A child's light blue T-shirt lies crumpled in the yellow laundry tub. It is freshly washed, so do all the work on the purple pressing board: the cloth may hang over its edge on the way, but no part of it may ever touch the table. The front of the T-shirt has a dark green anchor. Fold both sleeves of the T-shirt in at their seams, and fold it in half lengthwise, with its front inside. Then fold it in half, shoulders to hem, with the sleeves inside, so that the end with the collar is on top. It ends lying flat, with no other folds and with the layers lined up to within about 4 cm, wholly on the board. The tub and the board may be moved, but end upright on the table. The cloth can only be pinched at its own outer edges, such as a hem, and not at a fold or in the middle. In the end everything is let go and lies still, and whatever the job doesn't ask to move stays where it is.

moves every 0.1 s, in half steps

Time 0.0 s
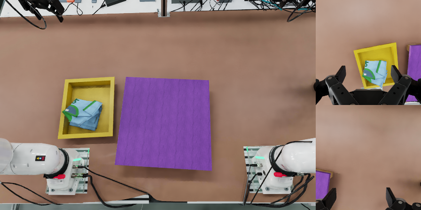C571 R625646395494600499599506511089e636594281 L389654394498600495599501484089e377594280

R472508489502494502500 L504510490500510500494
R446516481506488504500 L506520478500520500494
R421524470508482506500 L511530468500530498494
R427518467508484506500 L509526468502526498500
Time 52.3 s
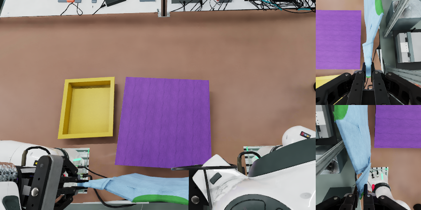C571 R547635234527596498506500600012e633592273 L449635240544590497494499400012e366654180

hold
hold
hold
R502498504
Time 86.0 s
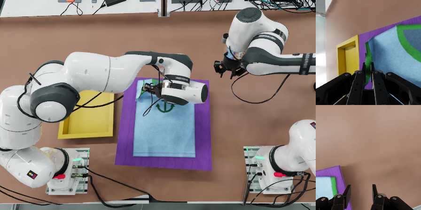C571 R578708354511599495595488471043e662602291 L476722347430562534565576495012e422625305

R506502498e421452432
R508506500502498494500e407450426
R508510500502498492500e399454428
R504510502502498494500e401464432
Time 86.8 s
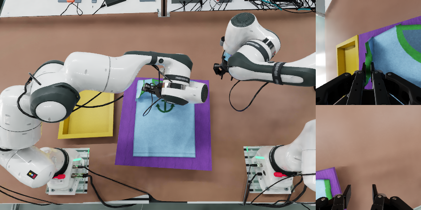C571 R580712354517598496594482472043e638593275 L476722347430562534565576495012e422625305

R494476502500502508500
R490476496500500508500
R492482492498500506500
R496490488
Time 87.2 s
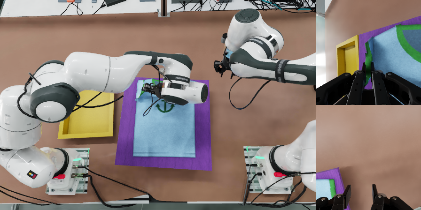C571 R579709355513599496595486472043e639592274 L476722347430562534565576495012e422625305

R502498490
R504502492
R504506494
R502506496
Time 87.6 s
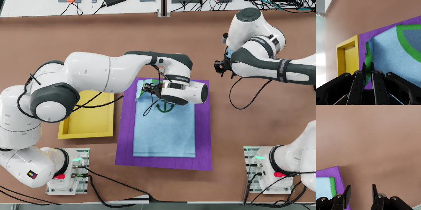C571 R579708355513599495595486472043e640592273 L476722347430562534565576495012e422625305

R502506498
R502506498
R500504500
hold
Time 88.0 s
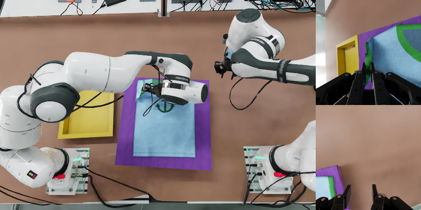C571 R579709354513599495595486472043e640592273 L476722347430562534565576495012e422625305

hold
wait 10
L502500500500500500540
L502500500500500500540
L502500500500500500540
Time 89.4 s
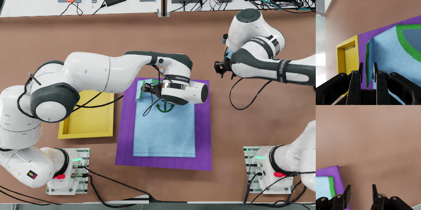C571 R579709354513599495595486472043e639592273 L476722347430562534565576495029e422625305

L500498500500500502532
L500498500500500500520
L500498500500500500509
hold
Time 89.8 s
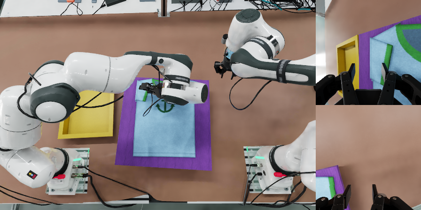C571 R579709354513599495595486472043e639592273 L476722347430562534565576495056e422625305

hold
hold
hold
hold
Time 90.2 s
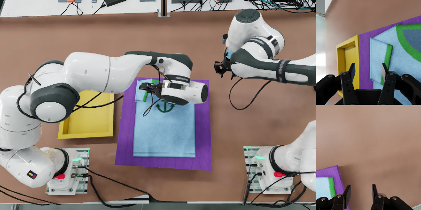C571 R579709354513599495595486472043e639592273 L476722347430562534565576495056e422625304

hold
hold
L504472494496502496500
L510444488492506490500
L514418486488508486500
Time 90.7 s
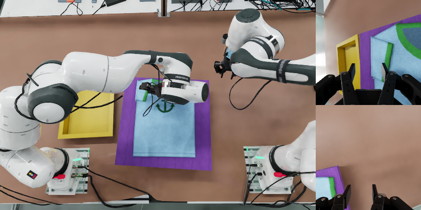C571 R579709354513599495595486472043e639592273 L477719346431564533566575492056e420622303

L484418490486510480500
L448428495486512478500
L414446498484514476500
L416466500490510484500
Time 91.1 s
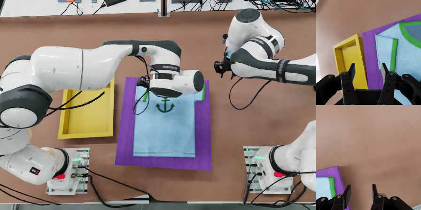C571 R579709354513599495595486472043e639592273 L474708345441575530574565482056e409611298

L406470500492510484495
L408472496492512484495
L406468492488514482495
L420468498494512486500
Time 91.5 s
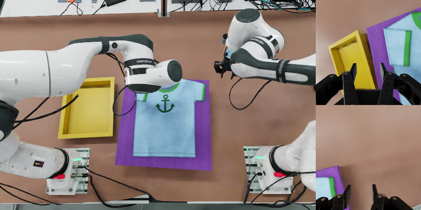C571 R579709354513599495595486472043e639592273 L463705344450583525579555474051e397599285

R480512492502498500500 L414460502496512486500
R458526485 L414458498496512486500
R438538479 L408456496494514484500
R446536481 L422460503500512488500
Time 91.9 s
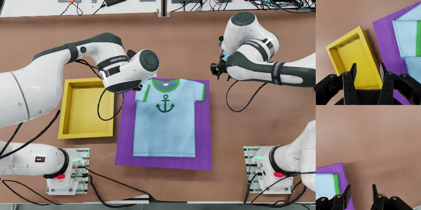C571 R574711352513599495595486473043e636592274 L452701344460589521582545466051e391594263

R444540481502498498500 L418456502500512486495
R440540483 L418460498496512484495
R432540483502498500500 L412460496490514482495
R446530487 L432470497494510486500
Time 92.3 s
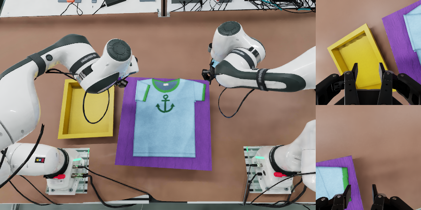C571 R565717349513599495596486475043e629593276 L439694345469593519584536460046e388594245

R444532487504498498500 L432470493492512486500
R442532487 L434472489490512484500
R434536483504498500500 L424472489486514482500
R446530487 L438478491490512486500
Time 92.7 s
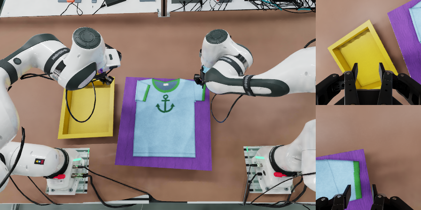C571 R557722346514599496596486476043e622594277 L429689345478597514585526454046e383596236

R466520495 L434476489490512486495
R484508502 L434474483488512486495
R496500506 L428472481484514484500
R498494504 L438476481486510488500
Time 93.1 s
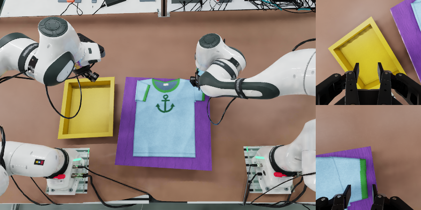C571 R554724346515599497596485477043e618595277 L418685346488599511584515449040e379597230

R500494502 L446480481486510490500
R500496502 L456484479488508492500
R500496500 L462486479488508494500
R502496500 L466488481488508494500
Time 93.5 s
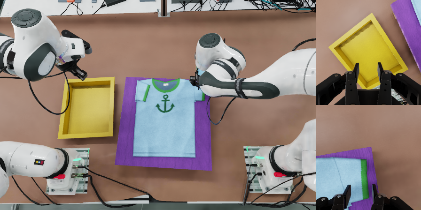C571 R553724346514599497596485476043e618595277 L411682345495600507583508445040e376598228

R502496498 L472490481488506496500
R502496498 L478492484490506498500
R502496496 L482494484490504498500
R502496496 L484492486492504498500
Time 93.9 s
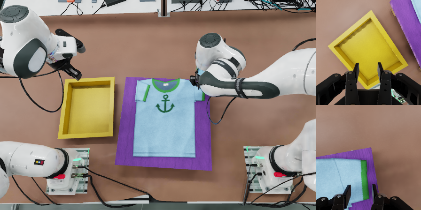C571 R554724346514599497596486476043e618595277 L407681345499600504582503443040e375598227

R502496496 L482490486492504498500
R502498496 L482490486492504500500
R502498496 L486492486492504500500
R504500494 L492494488494502502500
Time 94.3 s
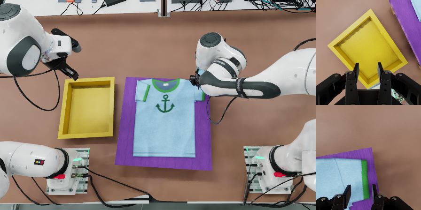C571 R553723346514599498596486476043e619595277 L405680344501600503581501442040e374598227

R504502494 L496494490494502502500
R504502496 L498496490494502504500
R504502498 L500496490494502504500
L500496490494500504500
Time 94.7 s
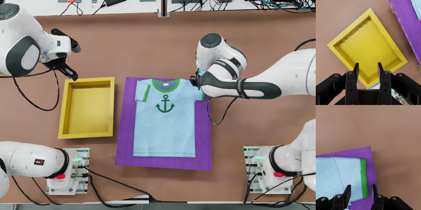C571 R554724345514599497596486476043e619595277 L404680344501600502581500442040e374598227

L500494492
L500494498
L502496500
hold
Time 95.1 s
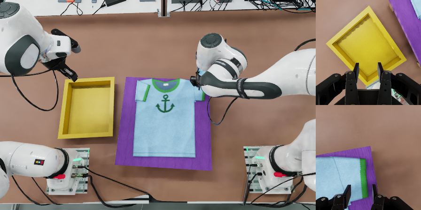C571 R554724345514599497596486476043e619595277 L404679342500600500581500441040e374598227

hold
L498502504
L496502504
L496502504
